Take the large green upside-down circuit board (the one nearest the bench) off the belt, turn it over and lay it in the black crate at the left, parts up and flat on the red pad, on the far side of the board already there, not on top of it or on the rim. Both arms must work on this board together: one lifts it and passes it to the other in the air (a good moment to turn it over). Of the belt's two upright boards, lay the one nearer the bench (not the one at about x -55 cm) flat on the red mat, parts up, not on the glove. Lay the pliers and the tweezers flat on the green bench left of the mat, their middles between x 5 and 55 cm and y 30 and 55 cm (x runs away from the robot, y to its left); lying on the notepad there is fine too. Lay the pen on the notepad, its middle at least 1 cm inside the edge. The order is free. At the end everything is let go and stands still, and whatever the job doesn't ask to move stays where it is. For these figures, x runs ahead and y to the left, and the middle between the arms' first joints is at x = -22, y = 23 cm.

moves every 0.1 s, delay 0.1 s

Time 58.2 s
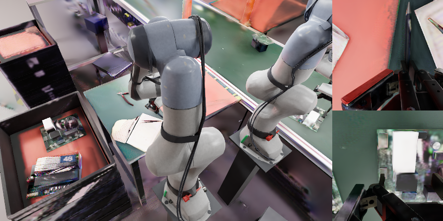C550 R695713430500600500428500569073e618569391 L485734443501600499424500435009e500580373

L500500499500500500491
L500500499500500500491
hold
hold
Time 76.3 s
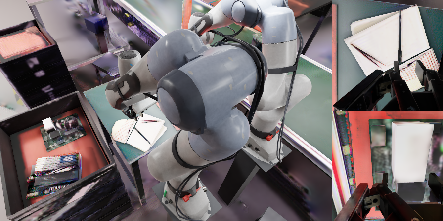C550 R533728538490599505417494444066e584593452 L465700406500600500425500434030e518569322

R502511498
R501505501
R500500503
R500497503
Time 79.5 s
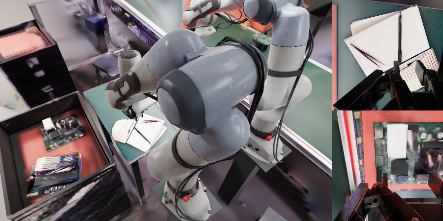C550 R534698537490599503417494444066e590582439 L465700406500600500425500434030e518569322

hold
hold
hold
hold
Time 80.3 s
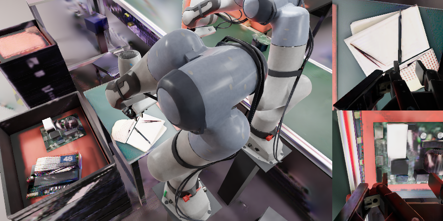C550 R534698537490599503417494444066e590582439 L465700406500600500425500434030e518569322

done
